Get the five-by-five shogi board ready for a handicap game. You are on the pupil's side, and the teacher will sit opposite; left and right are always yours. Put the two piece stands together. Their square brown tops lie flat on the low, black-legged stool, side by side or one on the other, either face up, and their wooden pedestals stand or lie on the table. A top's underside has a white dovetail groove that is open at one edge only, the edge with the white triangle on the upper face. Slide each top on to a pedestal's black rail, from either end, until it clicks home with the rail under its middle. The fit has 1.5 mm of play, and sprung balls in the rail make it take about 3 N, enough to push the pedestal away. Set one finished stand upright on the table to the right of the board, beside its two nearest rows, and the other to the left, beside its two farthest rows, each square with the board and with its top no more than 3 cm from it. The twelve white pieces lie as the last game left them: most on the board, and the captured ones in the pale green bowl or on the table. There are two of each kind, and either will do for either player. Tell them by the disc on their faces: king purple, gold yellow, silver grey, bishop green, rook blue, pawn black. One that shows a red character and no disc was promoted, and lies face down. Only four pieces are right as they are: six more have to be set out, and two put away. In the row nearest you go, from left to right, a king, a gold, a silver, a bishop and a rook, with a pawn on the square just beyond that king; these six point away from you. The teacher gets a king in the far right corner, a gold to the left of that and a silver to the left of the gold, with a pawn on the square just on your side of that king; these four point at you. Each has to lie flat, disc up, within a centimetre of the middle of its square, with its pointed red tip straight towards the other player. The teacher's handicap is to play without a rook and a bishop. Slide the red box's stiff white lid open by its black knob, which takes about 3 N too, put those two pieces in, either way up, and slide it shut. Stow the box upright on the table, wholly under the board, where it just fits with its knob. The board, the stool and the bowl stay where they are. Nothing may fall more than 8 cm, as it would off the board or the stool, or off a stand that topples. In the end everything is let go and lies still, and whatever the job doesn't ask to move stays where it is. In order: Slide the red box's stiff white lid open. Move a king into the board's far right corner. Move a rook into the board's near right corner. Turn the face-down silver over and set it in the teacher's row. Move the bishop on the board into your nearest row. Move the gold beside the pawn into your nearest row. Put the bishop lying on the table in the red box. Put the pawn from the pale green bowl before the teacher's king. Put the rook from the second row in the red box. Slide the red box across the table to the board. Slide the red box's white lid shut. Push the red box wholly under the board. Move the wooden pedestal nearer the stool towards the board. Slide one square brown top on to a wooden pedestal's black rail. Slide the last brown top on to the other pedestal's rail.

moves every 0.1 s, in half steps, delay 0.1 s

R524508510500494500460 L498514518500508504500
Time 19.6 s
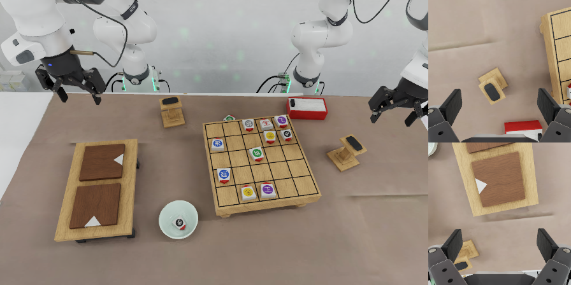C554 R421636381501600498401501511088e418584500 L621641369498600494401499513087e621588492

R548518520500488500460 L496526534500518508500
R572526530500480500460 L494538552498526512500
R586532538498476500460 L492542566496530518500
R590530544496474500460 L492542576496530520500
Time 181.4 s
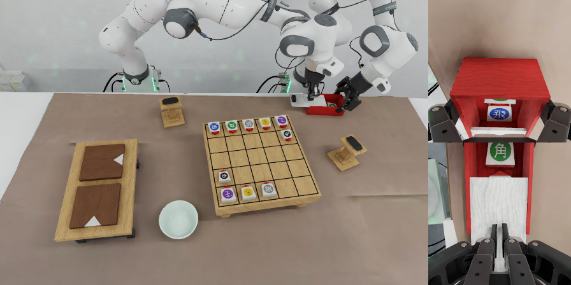C554 R609705458517599501497501400008e482626487 L635714457457590502497500400081e626595553

hold
hold
hold
hold
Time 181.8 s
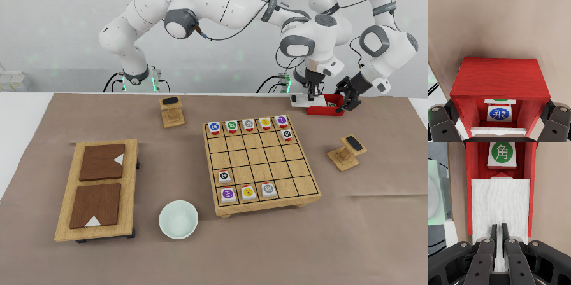C554 R610705459517599501497501400008e483626487 L635714457457590502497500400081e626595553

hold
R504500498
R508500498
R508500498
R506502498
R504502496
R502502496
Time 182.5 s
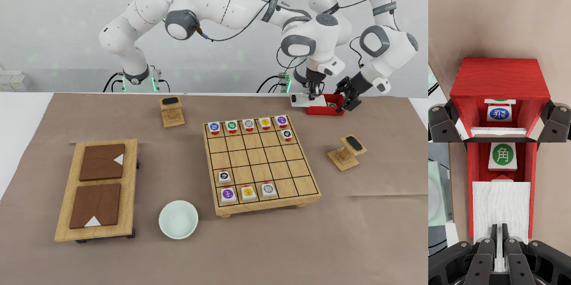C554 R611705459517599501497502400008e483627487 L635714457457590502497500400081e626595553

hold
hold
hold
hold
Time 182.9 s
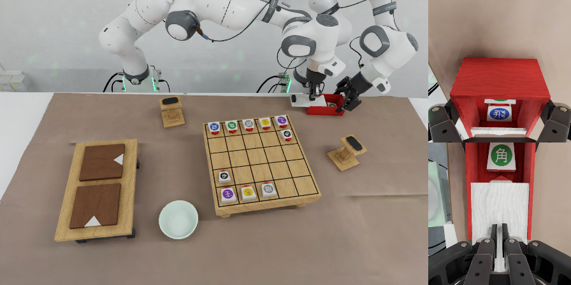C554 R611705458517599501497501400008e484628488 L635714457457590502497500400081e626595553

hold
R494478500
R490458500
R460458502
R430464506
R400478508
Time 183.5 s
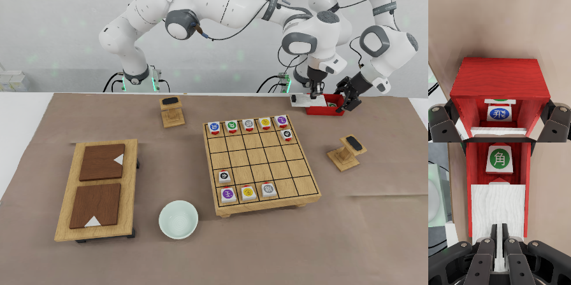C554 R611702458517598500497501400008e483626488 L635714457457590502497500400081e626595553

R380486510
R368492514502502500500
R364494522
R382508528
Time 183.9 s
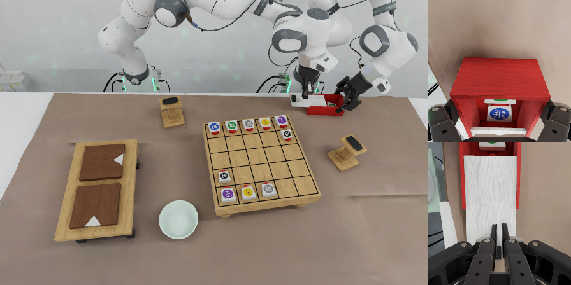C554 R600700456517599498496499400008e475615488 L635714457457590502497500400081e626595553

R404522528
R432536528
R454546526
R470534522506498496500
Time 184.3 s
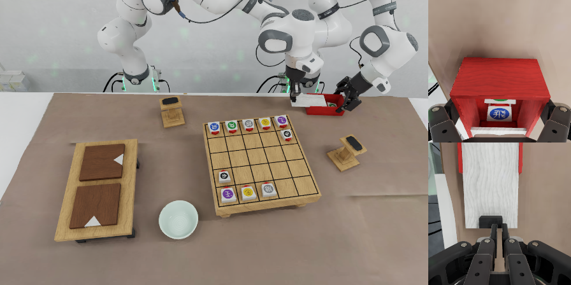C554 R590702457516599497496498400008e468607489 L635714457457590502497500400081e626594553

R472524520
R472524520
R472524520506500500500
R486524520506500500500
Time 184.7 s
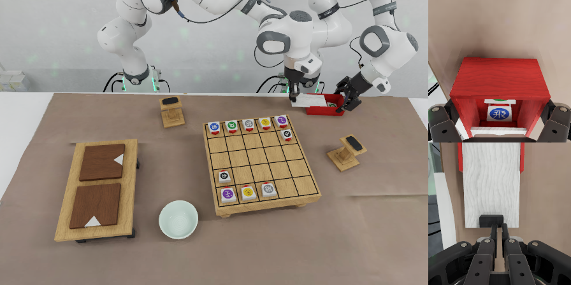C554 R589703457517599497497497400008e467606489 L635714457457590502497501400081e626594553

R502524520506500500500
R516524518506500500500
R530524518506500500500
R544524518506500500500
R554526516
R560526516
R562528514
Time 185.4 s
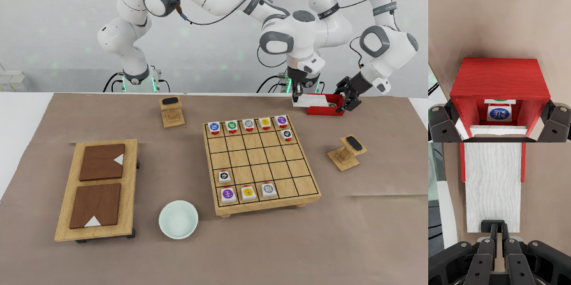C554 R593703457518598498497498400008e470609489 L635714457457590502497501400081e627594553

R548528512
R544530512
R538530510
R534530508
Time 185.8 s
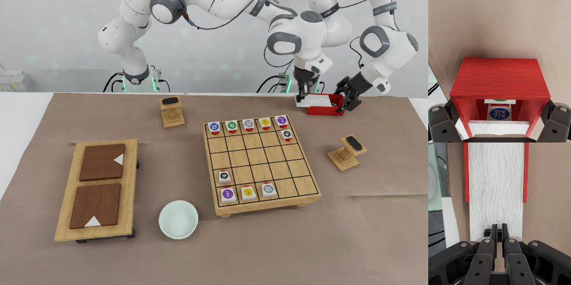C554 R600702458519598499497500400008e474614488 L635714457457590502497501400081e627594553

R528530508
R524528506
R522520500
R520510498
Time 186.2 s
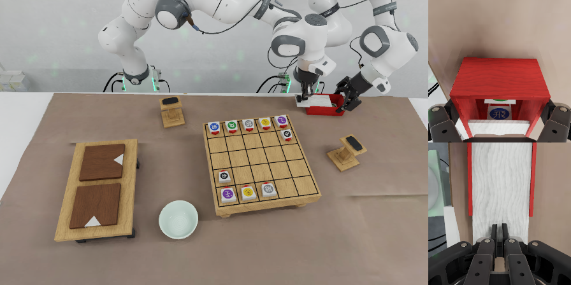C554 R604705459519598501498501400008e477618487 L635714457457590502497501400081e627594553

R520504496
R518504496
R512506496
R508508496496504504500
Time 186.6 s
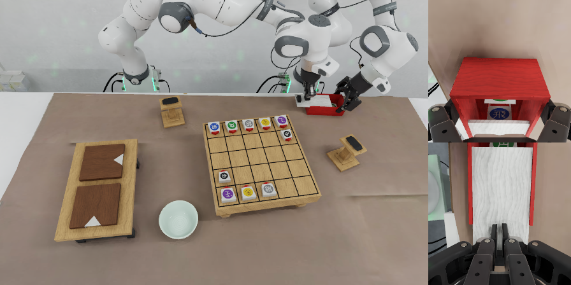C554 R606705459519598501498502400008e479621487 L635714457457590502497501400081e627594553

R504508498496504504500
R500508498496504504500
R500506498496504504500
R498506498496504504500
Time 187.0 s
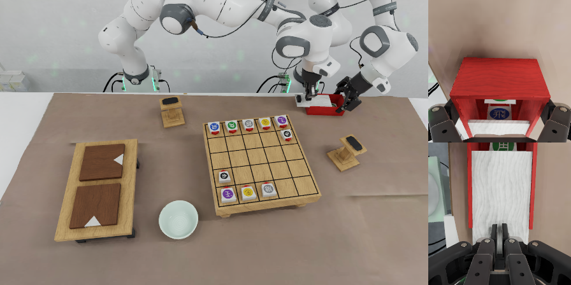C554 R607705459518598501498501400008e480622487 L635714457457590502497501400081e627594553

R500504498
R500504500
hold
hold
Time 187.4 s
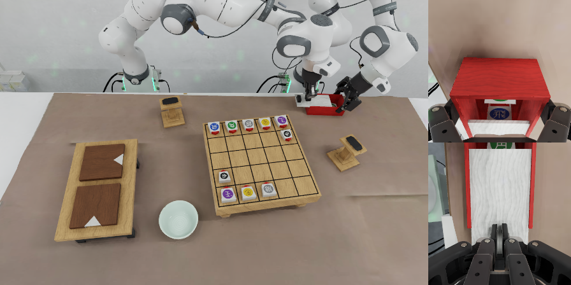C554 R607706459517599499497500400008e481623488 L635714457457590502497501400081e627594553

hold
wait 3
R500474500
R498450500
R480428500
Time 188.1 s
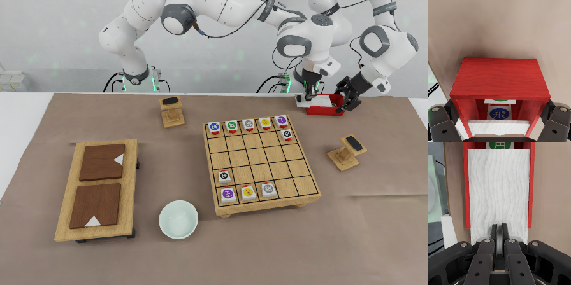C554 R607705458517599499496500400008e481622488 L635714457457590502497501400081e627594553

R460416502
R448420504
R424432502 L498486498
R402446502504496502500 L496472496500504500490
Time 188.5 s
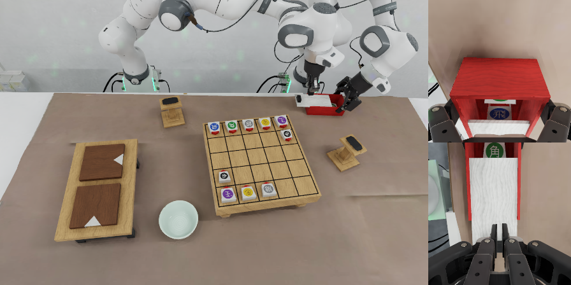C554 R606695456517598497495498400008e478618489 L635714457457590502497501400081e627594553

R386458504506494504500 L492460492
R402470512508494502500 L492458492
R398482512508492502540 L476458474498508498490
R396494512508490502540 L456462456498512500490
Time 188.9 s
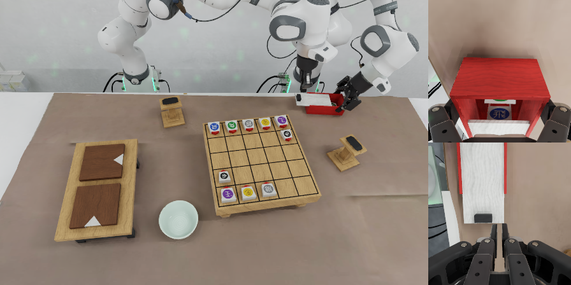C554 R595688453515599496494497400008e470609489 L634713457457590503495501400081e627594553

R388502508506488502540 L440464444498514500490
R404504508506490500527 L444468446500510502490
R400502508506490500515 L438472446500506502490
R396502508506490500500 L432476446500504502490
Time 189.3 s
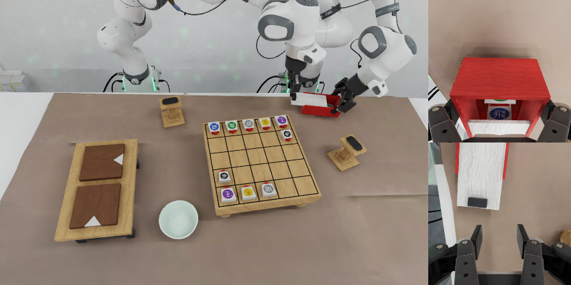C554 R583688451512599497497497400047e463602490 L628711452459591507485501401081e630593550

R388502506506488500500 L422476446500502502490
R404502508506490498500 L434476454
R400502508504490498500 L430476464
R396502508504490498500 L424476474498492502490
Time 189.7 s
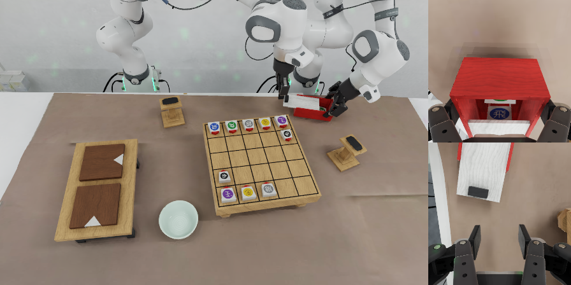C554 R571689448509600498500498400049e456597492 L619711448459591510480502402081e633591544

R388504506504490498500 L412474480496490504490e488506516
R404502508504492498500 L422474484496490504490e488506522
R400502506504492498500 L420478490496488502490
R398502506504492498500 L416480494496486502490
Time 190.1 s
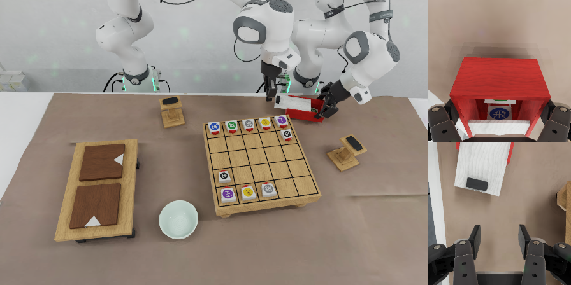C554 R559690446507600499503498400049e449593495 L610711446460591511480503402081e632590542

R390504502504492498500 L404480496494484504490
R406504504502492498500 L416478498494486504490
R402504502502492498500 L414476498494484504490
R398504502502492498500 L412472498492482506490
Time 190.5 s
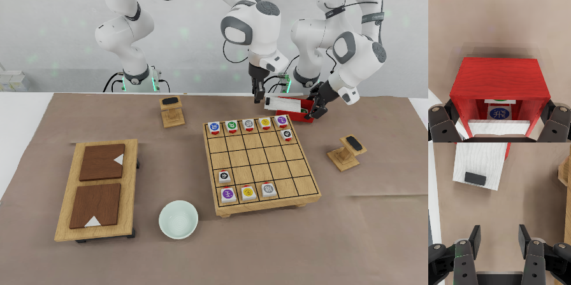C554 R547690444505600499505499400049e443589498 L600712446460591511483505402081e632590541

R388506500502492498500 L402470496492482506490
R404504502502494498500 L418470498492484506490e500516542
R402504502502494496500 L416470498492484506490e498514536
R398504502502492496500 L416472494492482506490
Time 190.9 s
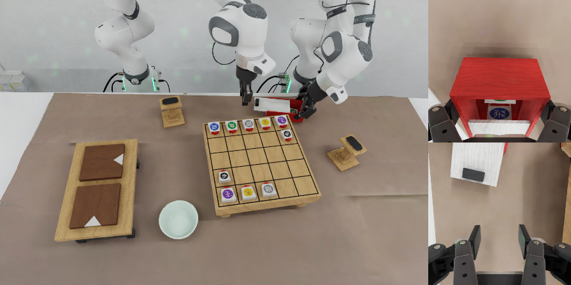C554 R535691441502600500508499400049e438587502 L589712446460591509487504401081e633590541

R390506498502492498500 L408472492492480504490
R406506502500494496500 L422474494494482504490
R404506502500494496500 L416476494496482504490
R402506504502494496500 L408478490496480506490
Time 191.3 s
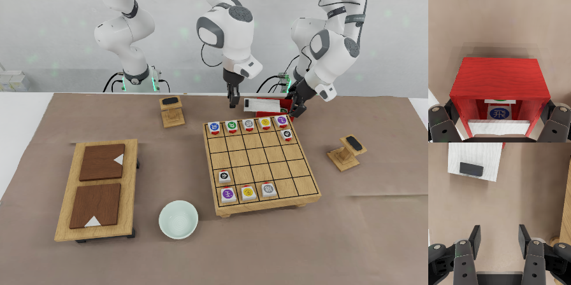C554 R523691438500600500510500400049e433585506 L578711446460591505492502400081e632589540

R398506502502492498500 L402480488496478506490
R406506502502494496500 L394482486498478504490e474490476
R418504506502494496500 L390480482498478504490e466486468
R430504512502494496500 L392478478500478504490
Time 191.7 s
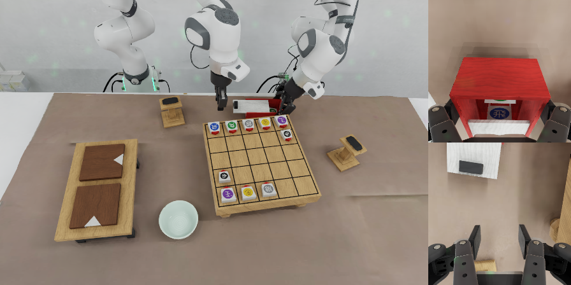C554 R512692435498600500512500401049e429584509 L566711446459591501499501400081e631588537

R450504516502496494500 L390478478500478506490
R464504520502496494500 L394478478500480506490
R474504520502496494500 L402478480500482506490
R478504520502498494500 L416478484500484506490
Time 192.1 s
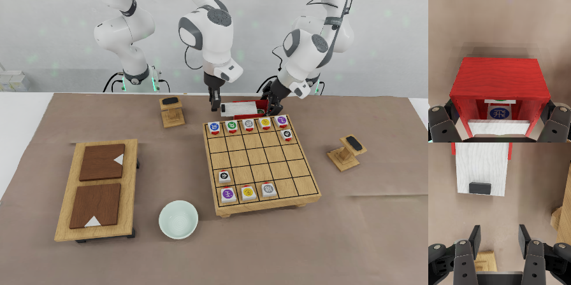C554 R507692435497600500513500401049e427584511 L554711444460592499506501400081e626586531

R480504518502498494500 L430484486498484508490
R480504518502498494500 L440488486498486508490
R480504516500498494500 L448490488498486508490
R482504514 L454488490498488508490
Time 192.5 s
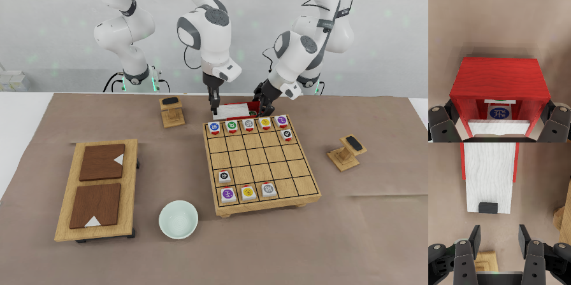C554 R506692436499600500514501401049e426583512 L546713443460592497509501400081e622585525

R488504510 L462482490498488508490
R496504506 L468478494498490506490
R502502502 L472476494500492506490
R506502498 L474474496498492506490
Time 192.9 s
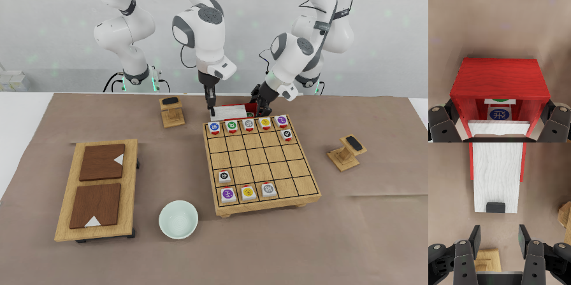C554 R504692437500600500514500401049e424583516 L544714443460592497511501401081e620585523

R506502496 L476480494498492506490
R506502496 L476486496498492506490
R506502496 L480494496498492506490
R506502496 L482500494500494506490
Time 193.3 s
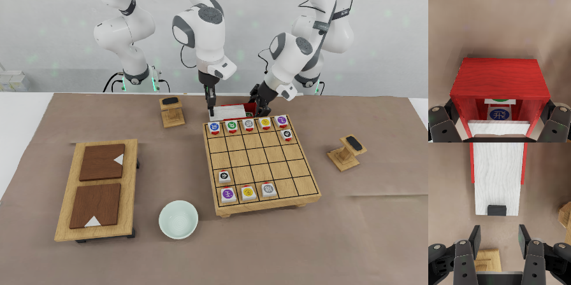C554 R504692438500600500514500401049e424583516 L543714443460592496512501401081e620585522

R506502496 L484498494498496506490
R506502496 L486496494498496506490
R506502496 L488496496
R506502496 L488496496
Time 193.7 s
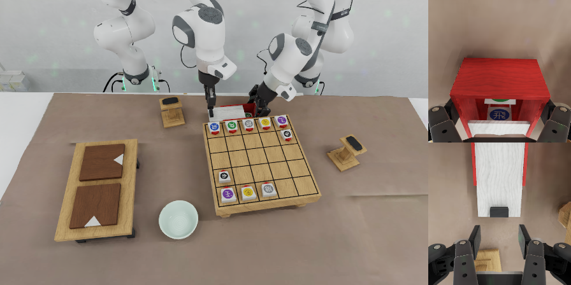C554 R504692438500600500514500401049e424583516 L543715443459591495514501401081e619585521

R506502496 L490496496
R506502498 L490496498
L490496498
L492496498
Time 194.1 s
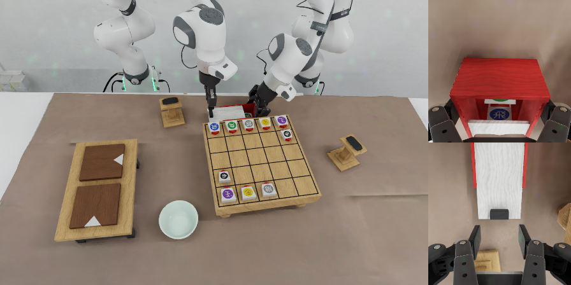C554 R504692437500600500514500401049e424583515 L542715442458591495515501401081e619585521

L494496498
L496496498
L498496500
hold
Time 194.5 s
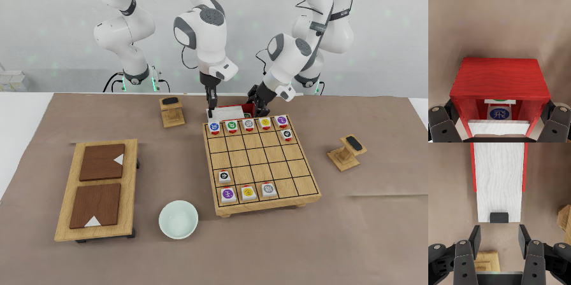C554 R505692437500600500514500401049e425583514 L541715442458590494515501401081e619585521

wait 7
R496516502
R496534502
R494552502
R496568502
R496574500
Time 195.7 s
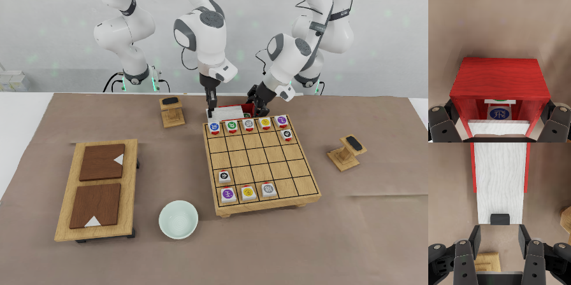C554 R505695437500600501514501401049e425583514 L541714442458590494515501401081e619585521

R496572498
R496552498
R496532496
R496516496
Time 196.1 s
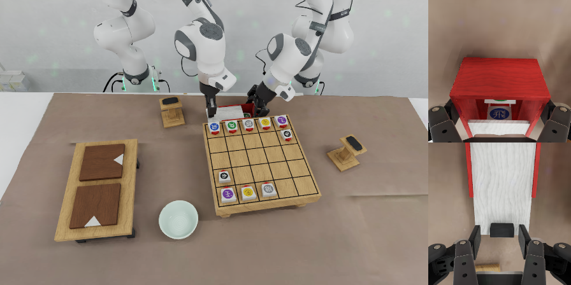C554 R504704438500600502514502401049e427584510 L541714442457590494515501401081e619585521

R496508496
R496508496496500500460
R496508496496500500460
R494508496496500500460
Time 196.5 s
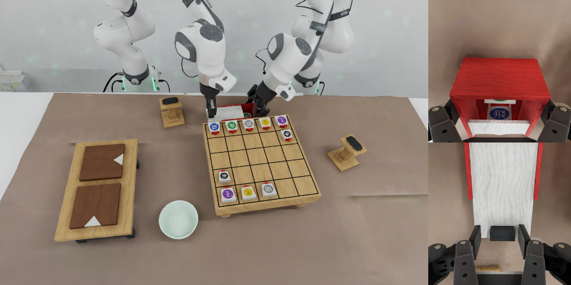C554 R505705438500600501514501401040e428584510 L541714442457590494515500401081e619585521

R494506498498500502468
R494504500498500502471
R494504500498500502471
R494502500498500502471
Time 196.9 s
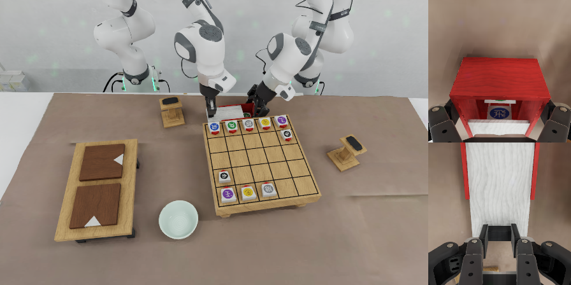C554 R505705438501600501514500401030e428584510 L541714442457590494514500401081e619585521

R494502500
R494502500
R494502500
R494502500
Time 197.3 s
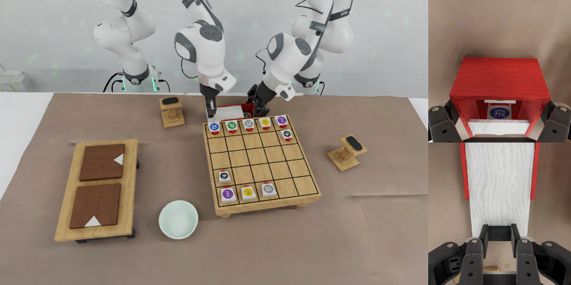C554 R505705437500600500514500401030e428584510 L541714442457590494514500401081e619585521

R496502500
R496502500
R496502500
R496502500
R510500502
R524500504
R540500506
R552500508
R552500508
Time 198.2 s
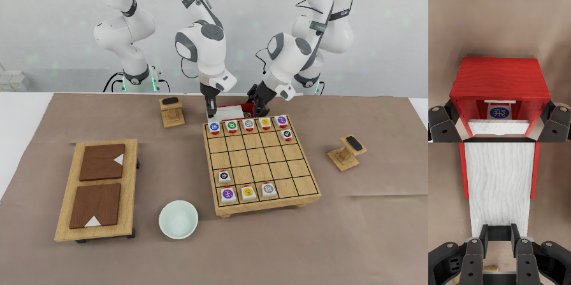C554 R505705438499600499514499401030e428584510 L541714442457590494515500401081e619585521

R562500508
R566500510 L496502496
R570502510506500498490 L496500496
R566502510506500498490 L494500496
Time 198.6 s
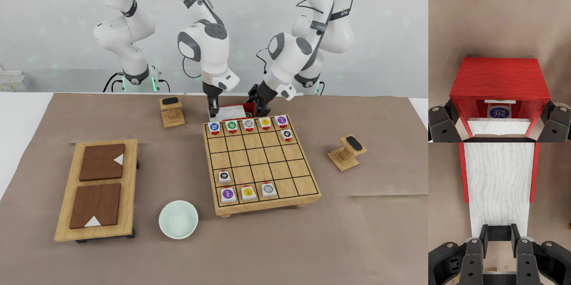C554 R507705438499600498514498401030e429584509 L542714443457590494515500401081e619585522

R562502510506500498490 L494500496
R560502508506500498490 L494500496
R560502510506500498490 L494500496
R562502510506500498490 L494500496
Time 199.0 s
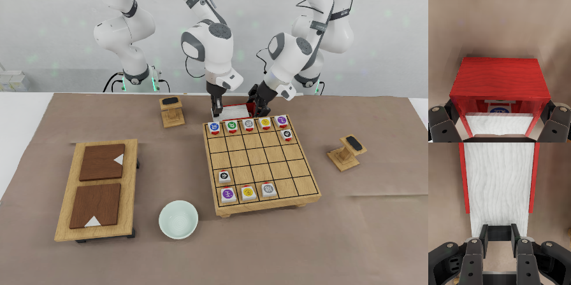C554 R510705438499600498514498401030e430584508 L542714443457590494515501401081e619585522

R560502510506500498490 L494500496
R556502508506500498490 L494500496
R550502508506500498490 L494500496
R546502508506502498490 L494500496
